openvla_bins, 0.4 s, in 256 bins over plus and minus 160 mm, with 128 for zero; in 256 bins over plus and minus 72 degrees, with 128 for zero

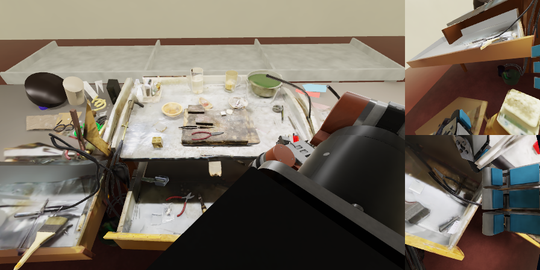R 365 124 821, -11 70 70, -99 -15 0, 0, tips -99 -74 129, -78 -79 107, -51 -90 95, -27 -105 91. L -572 647 496, -81 -2 59, 50 -56 66, 144, tips -104 36 147, -157 205 127, -127 221 126, -94 234 127. Base. Head -44 45. Camera 653, -1 -72 -70

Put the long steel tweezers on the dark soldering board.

128 125 125 128 128 128 0 128 128 128 128 128 128 128 128 128 128 128 128 128 129 129 128 128 128 254 128 128 128 128 128 128 128 128 128 128 128 128 128 128 128 128 128
